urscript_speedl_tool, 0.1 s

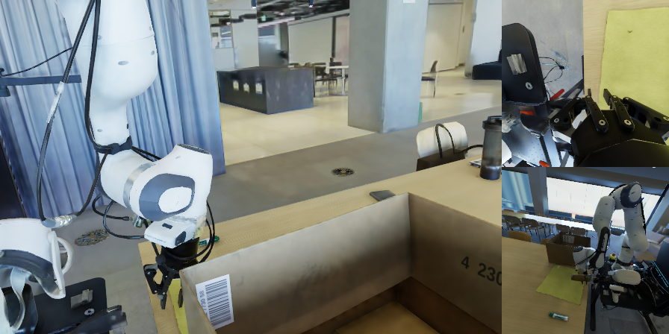R -204 507 602, -24 97 -10, 89 26 37, 34. Camera 543, -2 33 94, 100 6 0

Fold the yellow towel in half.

speedl(in_tool([0.004, 0.015, 0.011, 0.00, 0.03, 0.12]), a=5)
rq_move(158)
